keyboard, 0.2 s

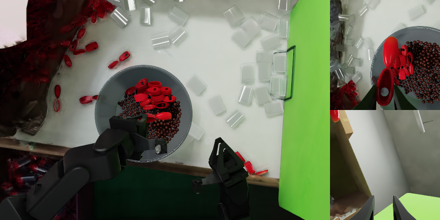R 137 1058 -24, -28 -60 75, 36 -79 -50, 20. L -52 1026 33, 43 75 51, 10 52 -85, 18. Camera 1298, 0 100 6, 100 0 0

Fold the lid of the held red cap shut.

R> a4 r4 w7 i2 q1 l3 x1 L> d26 r5 w4 i1 e2 j2 x6
